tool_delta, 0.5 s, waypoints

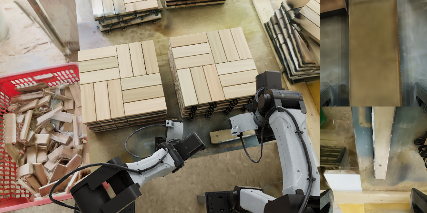R 330 751 213, 27 96 4, -20 1 98, 79. L 46 902 193, 0 87 49, 100 1 -2, 81. Camera 1294, 0 94 35, 100 0 0

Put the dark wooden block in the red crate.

R500500500500500500501 L501501497500500500419
